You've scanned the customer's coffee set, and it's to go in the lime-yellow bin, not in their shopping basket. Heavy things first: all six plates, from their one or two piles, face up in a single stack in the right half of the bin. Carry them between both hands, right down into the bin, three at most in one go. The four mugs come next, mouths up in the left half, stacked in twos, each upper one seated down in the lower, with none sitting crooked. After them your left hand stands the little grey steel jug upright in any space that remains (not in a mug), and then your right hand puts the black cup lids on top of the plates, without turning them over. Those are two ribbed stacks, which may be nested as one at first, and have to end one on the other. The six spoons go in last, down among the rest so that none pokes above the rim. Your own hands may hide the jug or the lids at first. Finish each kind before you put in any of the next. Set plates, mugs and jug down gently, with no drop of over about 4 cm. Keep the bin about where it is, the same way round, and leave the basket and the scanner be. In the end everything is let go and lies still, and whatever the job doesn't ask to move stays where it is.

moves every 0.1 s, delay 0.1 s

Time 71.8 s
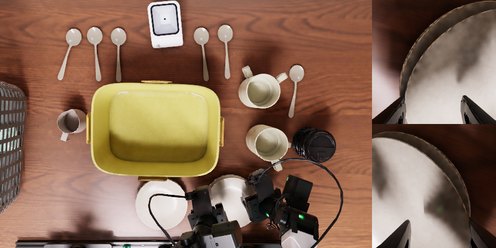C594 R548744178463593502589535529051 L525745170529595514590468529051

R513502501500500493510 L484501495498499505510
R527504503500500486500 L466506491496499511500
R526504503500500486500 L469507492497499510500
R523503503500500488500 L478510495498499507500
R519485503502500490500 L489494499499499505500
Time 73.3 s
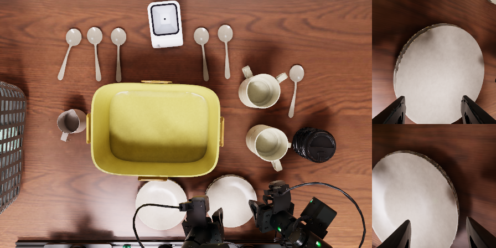C594 R553738177458587525591541510046 L523732171540585534588453512046

R507505499499499497500 L484526503502500510500
R507505498499499497500 L484526503501500510500
R508505498498499496500 L485526502501500510500
R507504498498499496500 L487522502501499508500
R506504498498499496500 L491514502501499506500
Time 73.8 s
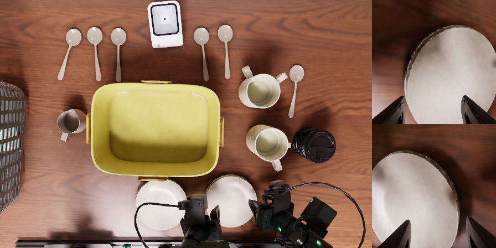C594 R553738177457587525590542510046 L521736172537586535590457511046

R505502499499500497500 L495506502
R503501499 L498502501
hold
hold
hold
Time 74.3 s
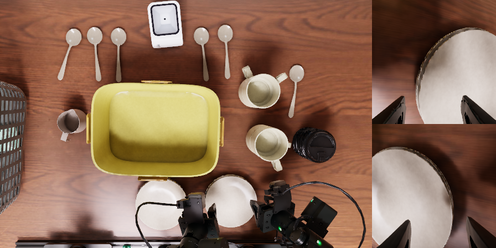C594 R554739176460588524591539510046 L519739172532587536592461511046

hold
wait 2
R500509501 L501508500
R501519502 L501516499
R496526498 L502524499
R492528494497500503500 L501528499
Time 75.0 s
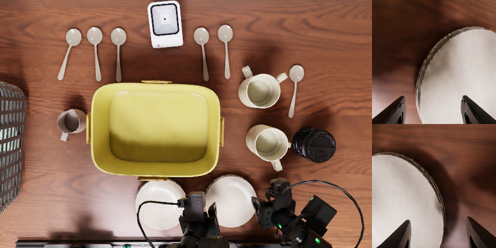C594 R556743178462589526592537511046 L519742173532587536592461511046

R489519494497500502500 L504520499
R487512494497500502500 L506512499
R489506496498500502500 L506503500
R493503497 L507498500501500497500
R495501498 L508495500501500496500
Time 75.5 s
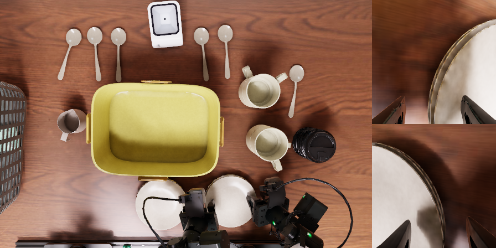C594 R554749177461589525592537511046 L519750172530589536593464511046

R496500499 L507496500501500497500
R496500499 L505496500
R496500499 L505496500
R496500499 L505497500
R497500499 L504497500
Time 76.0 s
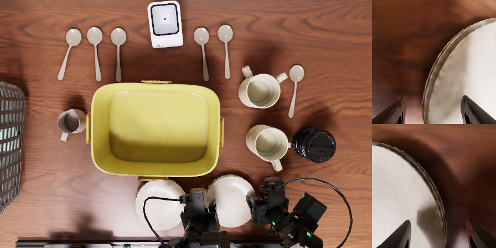C594 R553749177461589525592538511046 L520749172531588536592463511046

R498500499 L502498501
L502498501
L502498501
L501498500
L501498501
L501498500
L501498500
L501498500
L501498501
L501498501
L501498500
R495500500 L506498501
R491500499 L510498502
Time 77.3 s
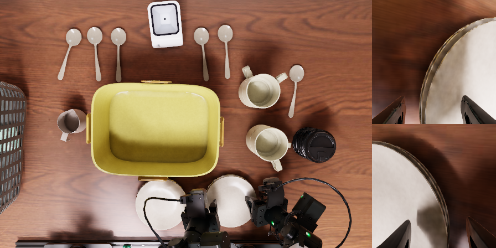C594 R553749176460588524592539511046 L521749172532587536592462511046

R486497499500500504500 L514497502500502497500
R484494500500500508500 L513500500500503496500
R482493499500500509500 L515499500500504495500
R479492500501499510500 L519498500500504495500
R477492499502498510500 L521497499499505495500
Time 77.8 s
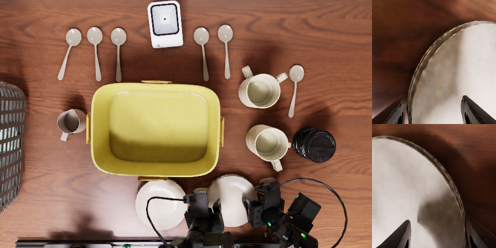C594 R550749176460589524592538511047 L523748173534586538591460510046

R475494498501498511500 L523495498499506494500
R480480502502498510500 L524474499499505492500
R484466507503499510500 L525455500500505489500
R486448509504499509500 L527434500500504488500
R489436514507499508500 L529415500501504485500
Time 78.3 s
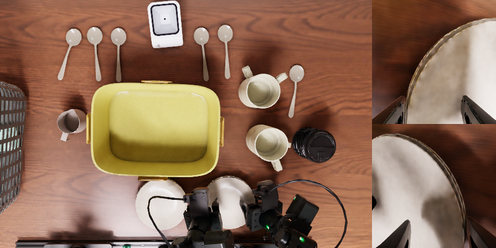C594 R548744174459589521591539511047 L522748173530588537593465509046

R488429512508499507500 L528404500501504485500
R487427511507499508500 L526404500501504485500
R484427513507499508500 L522404505500504484500
R480428515507499509500 L517406509499504484500
R473436523504499509500 L508411516500505484500
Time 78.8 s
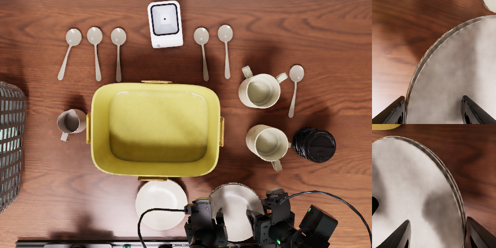C594 R548718175460589522592538512047 L522723174529588537593465510047

R467443530501500510500 L501415522500506485500
R457455539499501511500 L492427530501507486500
R451465544498503511500 L487439535501509486500
R445475548498504511500 L480461537501510488500
R442481548497505512500 L476478534499512491500
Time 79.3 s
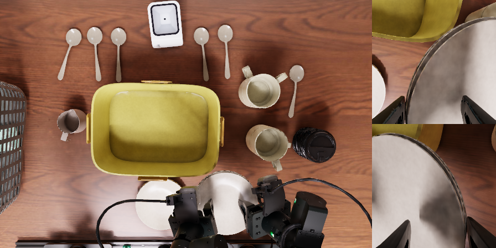C594 R538702190460589524591536518047 L511704188531587537592462513047

R441486548497505512500 L476486532499514492500
R441488547497505511500 L477492529498516492500
R442488548498504510500 L483492533498517491500
R442487549499504509500 L487490536499517491500
R442488551500503508500 L487491536499517491500
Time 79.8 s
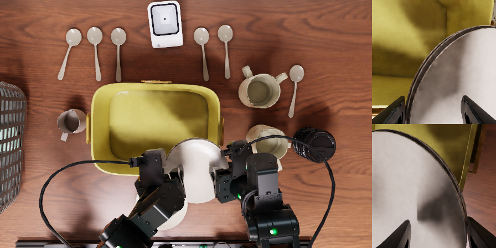C594 R520702209459588523591539513047 L493701209532587538591461512047

R443490551501503507500 L487493536499517491500
R443498550501502507500 L488500535499517491500
R444505548502502506500 L489506534500517491500
R452526537499502505500 L494527523497516491500
R460542526497501503500 L498545514495515492500
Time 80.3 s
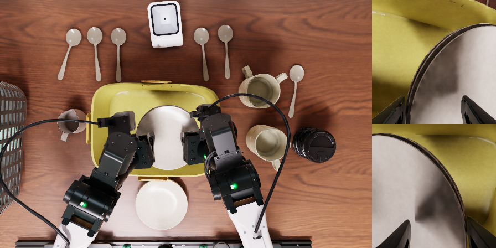C594 R503707229460588524592540508047 L476705229532587537592462510047

R469552514497500503500 L507559500494514492500
R475558506498499503500 L512569490493513493500
R481561498497498503500 L517570483493512492500
R483561495498498503500 L519567482493511492500
R483553494498497504500 L519558481493510492500
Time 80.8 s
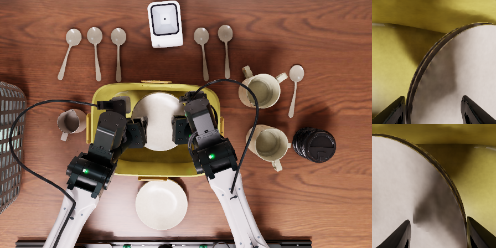C594 R498731235462589525592538504047 L471728235533587537593463505047

R483546493498497504500 L519551481493510491500
R487535495498496504500 L515540482494509491500
R491528496499496504500 L511532483495509491500
R494509499501498504500 L508514490498506493500
R498493503503500504500 L505500499500503496500
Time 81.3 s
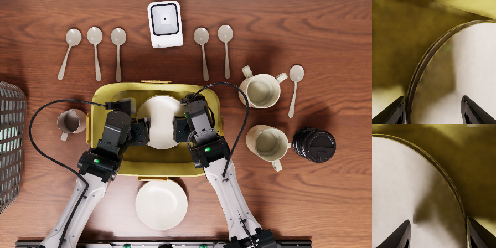C594 R498748234463590524593538503047 L472745234535587534592462504047

R498489505503500504500 L505496500500502496500
R497488506504500504500 L505496500500502496500
R497488505504500503500 L505496500500503496500
R497488505503500503500 L505496500500503497500
R498488505503500503500 L506496500500503496500
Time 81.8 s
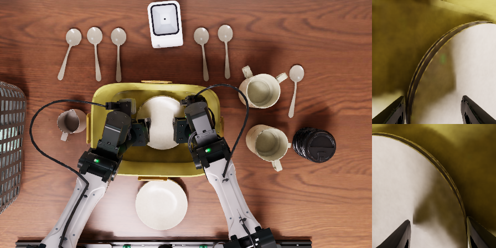C594 R498749233462589524592539504047 L472746234535587534592462504047

R498488506503500503500 L506496500500503496500
R497489505503500503500 L506496499500503497500
R496489505503500503500 L506496499500502497500
R496491504502499502500 L505496500
R496494502 L503497500
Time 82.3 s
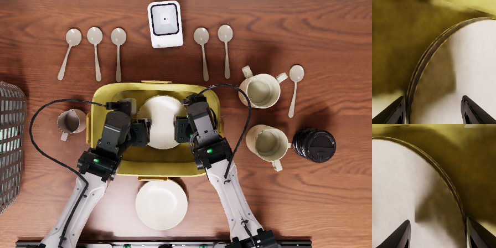C594 R499747234461588526592539504047 L472746233537587533592460503047

R496497501 L503497500
R496497501 L503497500
R496497501 L503497500
R496497501 L503497500
R496497501 L503497500
R496497501 L503497500
R496497502 L503497501
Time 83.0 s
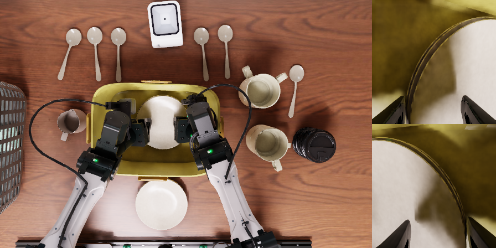C594 R499747234461588526592540504047 L472746233537587533591460503047

R496497502 L503497501
R496497502 L503498500
R497498501 L502498500
R497499501 L503499499
R497499500 L503499499
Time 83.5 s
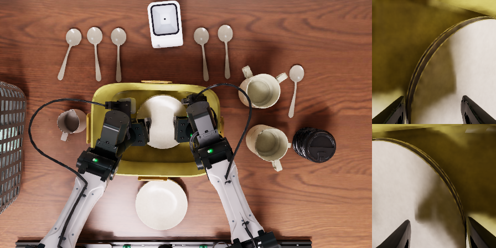C594 R499746234461588526592540504047 L472745234537587533591460503047

R497500500 L502499499
R497500499 L502499499
R497500499 L502499499
R497500499 L502499499
R497500499 L502499499
R497500499 L502499499
R497500499 L502499499
R497500499 L502499499
R498500499500500501519 L502499499501501500519
R498500499500500501519 L502499499501501500519
R502502500500501499509 L499500500501500501509
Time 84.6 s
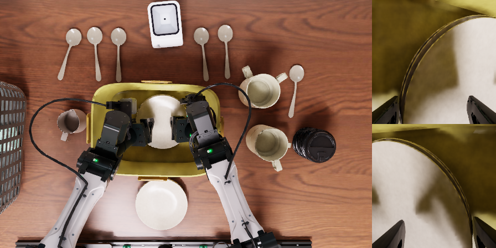C594 R497745234458587525590542505061 L473745233539586533591458502061

R507504502501502497500 L495501501
R507504501501502497500 L495501501
R507504501501502497500 L496501501
R521506502500505491500 L483496502501495506500
R535508503499509486500 L470491503502492510500
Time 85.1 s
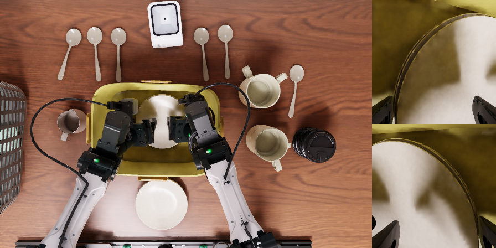C594 R496745235457587526590543506066 L474745233540586533591458501065

R534507503500508486500 L471493503502492510500
R529504506501507489500 L474500504501493509500
R523484510503506491500 L475498501498493509500
R520466515504506492500 L475488499497494509500
R516440515505505495500 L479459502499495507500
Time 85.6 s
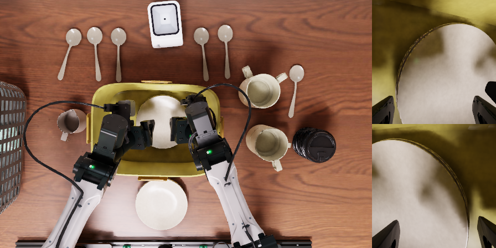C594 R498743234462589525592539503066 L473738232539586534591458501065

R514424512505504497500 L484436505501495505500
R515423506504504497500 L485427506503496504500
R515427505503504497500 L486430506503496503500
R513447494502503497500 L487451494501497503500
R511463485501502497500 L489469484499497504500
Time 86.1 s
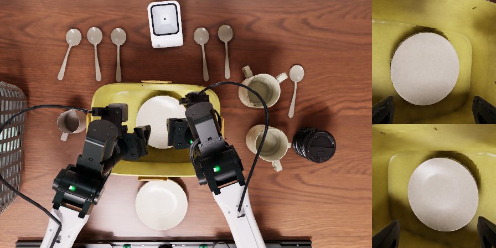C594 R497713235460587528592540505066 L473711231539585535591458500065

R516491461498503495495 L483499460495496506495
R518509444497504493495 L480517443493495508495
R520519426496505493493 L477528425491494508493
R522522423496506493495 L475531421490493508495
R522522423497507493493 L475532422491492508493
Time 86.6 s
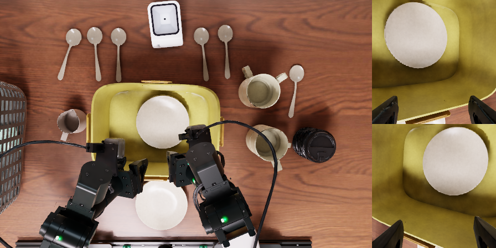C594 R497701217456585528590543510059 L473700212543584534589455496059

R523524425498507493495 L475533424492491508495
R522533430498508493493 L475540429492490509493
R523540436498509492495 L475546435492489509495
R522551453497511492500 L477553454493488509500
R522557469498512491500 L479558472494487510500
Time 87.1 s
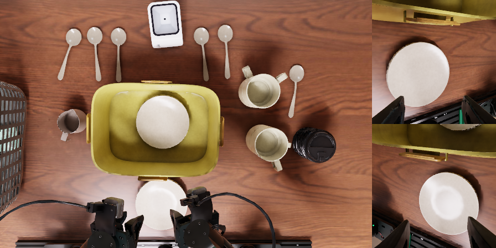C594 R498705179451583526587546516049 L470707174548584527588452494048

R521574488497512490500 L482572492495487511500
R522587498497511489500 L483583502495488511500
R523586503497511488500 L480584506495488513500
R524579501496509487500 L478576505496490513500
R524556501497508488500 L478553504497491513500
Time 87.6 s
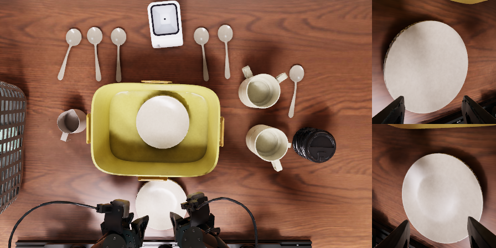C594 R497728172449582527586549513049 L472727169550582527586449498048

R526539501497508487500 L476537502497492513500
R524526502498507489500 L477525503498492512500
R522523504499507489500 L478523504498492512500
R522523503499507489500 L478523503498492512500
R522523503499507489500 L478523504499492512500
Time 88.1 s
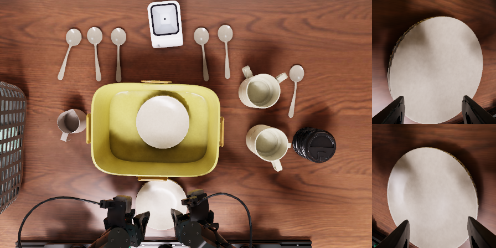C594 R498734172451583526587548512049 L472734169547584526587451499048

R520519504500507491500 L480519504499493510500
R514511505501505493500 L485511504500495507500
R509505504501504496500 L491505503501497504500
R505502503500503498500 L494503502501497502500
R503501501 L496502501
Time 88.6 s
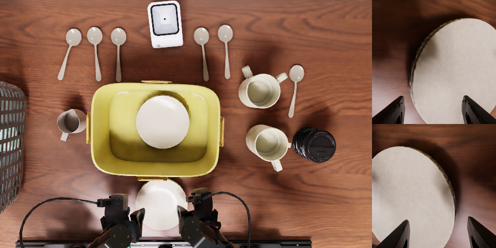C594 R502739172459587528591541507049 L468738170539588528591458504048

R502501500 L498501501
hold
hold
hold
hold
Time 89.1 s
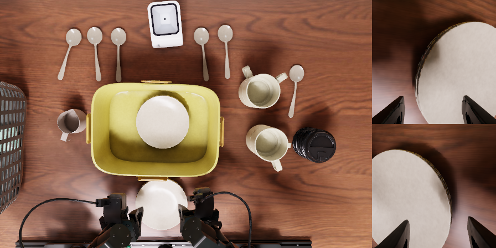C594 R503739173460587529591540506049 L467739170537588529591459505048

R499510500 L500509500
R498519501 L500519501
R497525500 L502525501
R497526498 L504527499
R493518498 L507518499
R491510497 L510510498
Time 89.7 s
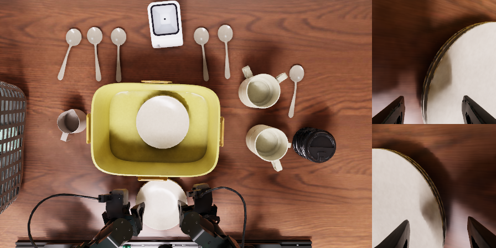C594 R502748173461587529592540505049 L467747171537588529591460507048

R491502498 L509502499
R493499500 L507499500
R494497501 L506497501
R495497501 L506497501
R495497501 L506497501
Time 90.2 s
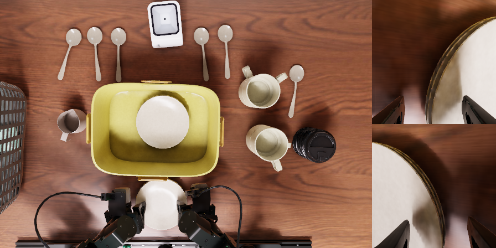C594 R502750173461588527592539504049 L467750171536589527592461508048

R495497501 L506497501
R495497501 L505497500
R497498501 L503498501
R498498501 L502498501
R498499502 L502498501
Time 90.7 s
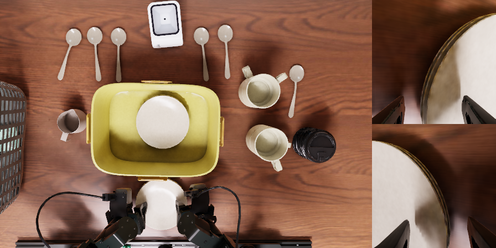C594 R501750173461588528592540505049 L468750170537589528592460507048

R498499501 L502498501
L502498501
L501498501
L501498501
L501498501
L501498501
L501498501
L501498501
L501498501
R495499501 L506498502
R490499500 L511498502
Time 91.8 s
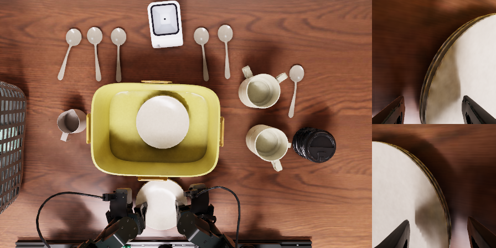C594 R500750173460588528592540505049 L469750170537589528591460506048

R484495500500497504500 L515496502500502497500
R481491500500496507500 L516495501499503494500
R481491499500495507500 L516496500499504494500
R481492496499494507500 L518496498499505494500
R480492496498494507500 L519495498499505494500
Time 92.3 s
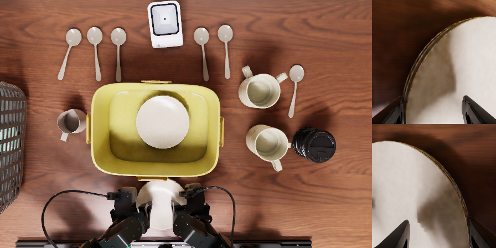C594 R497749173459586529591541507049 L472749172539587529591458505048

R478491495498493507500 L521494497499505494500
R477476496499493508500 L520479498499505493500
R477461496500494510500 L520464498500505491500
R478442498501494511500 L520445499501505490500
R478429500502495512500 L519434501502504490500
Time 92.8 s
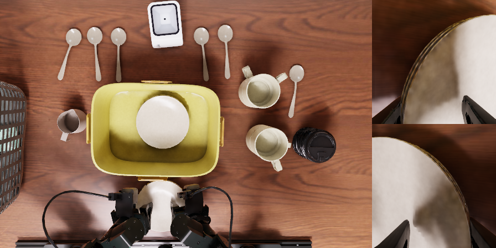C594 R497747172460588526592539508049 L473746171538589527591460504048

R478422501503495512500 L518426501502504490500
R479419500503495512500 L517424501503504490500
R480416500503495512500 L517422501503504490500
R481415500503495512500 L516422501503504490500
R481424507501495511500 L517430508501504491500
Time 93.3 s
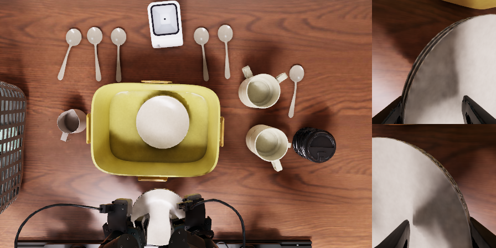C594 R497722172461588526592539508049 L472721171538588527591460504048

R481433514499496511500 L517438515498504492500
R481446528498495511500 L518452529498505492500
R482457536498493510500 L519462538498507491500
R482469544499491511500 L520475547499510491500
R480476549500489512500 L520484552498511491500
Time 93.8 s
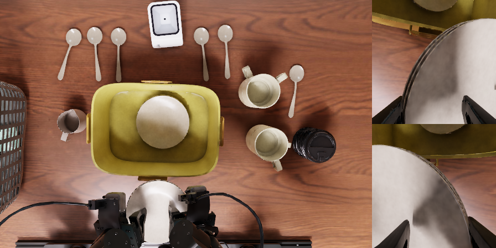C594 R497704185463588529592539502049 L473702183537588530591459508048

R480481552500489512500 L520487554499512490500
R480482554501489512500 L520488556500512490500
R481483553501489511500 L520488556501512490500
R482484552501490510500 L519488557501512491500
R483488552501491509500 L519492556501511491500
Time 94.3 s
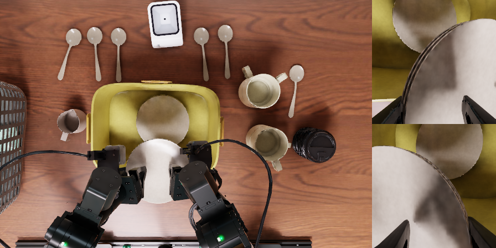C594 R497703211461588528592540501049 L473701210537588528591459508048

R483492550501491509500 L519497555501511492500
R483504542501491509500 L519511544500510492500
R482515534501491509500 L519521535499509492500
R484537515499492508500 L516544515496508493500
R486554500496492507500 L514562501494507494500
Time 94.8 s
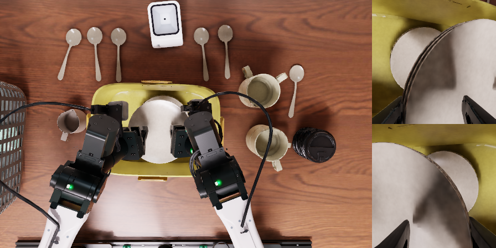C594 R498709233461587530592540501049 L473707232537588529591460504048

R487563487494492506500 L514571488493508494500
R487568481493492506500 L514576482491507494500
R486557482494492506500 L514565483492507494500
R486545483495493506500 L513554484493506494500
R490534485496493506500 L509542485495506495500
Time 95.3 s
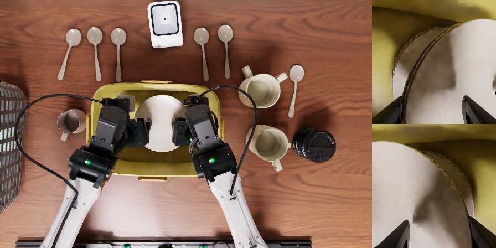C594 R498732234461588529592540501049 L474730234538588528591459504048

R494528486497493507500 L505536485495506495500
R496512493499495505500 L502519492498504497500
R498498501502498502500 L500505499500502499500
R498493503502498502500
R498493502502498502500
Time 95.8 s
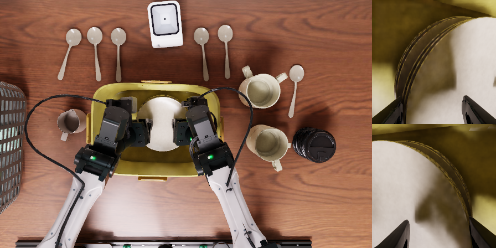C594 R498742233460587528591541502049 L473740233539588526591459503048

R498493502502498502500
R498494502502498502500 L502499500
R498494502502498502500 L502499500
R498494502502498502500 L503499500
R498494502502498502500 L503499499
